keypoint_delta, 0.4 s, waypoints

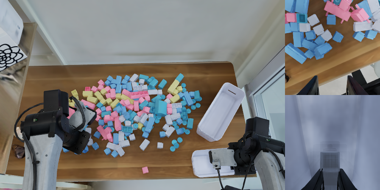R 313 822 100, 0 100 -1, -5 1 100, 18. L -210 709 151, 4 100 7, 90 -1 -43, 33. Camera 865, -1 92 40, 100 1 0

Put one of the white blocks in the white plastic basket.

R500506498500499489499499512 L500500500504500498496500502
